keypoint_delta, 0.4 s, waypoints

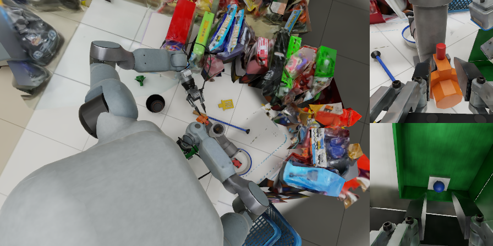R -35 1133 16, -29 91 -30, 71 0 -70, 32. L 95 993 218, 45 38 -81, -87 -1 -49, 27. Camera 1191, 0 99 16, 100 0 0

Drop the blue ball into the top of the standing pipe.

R487535485503499496497499502 L500500500496500498504500502
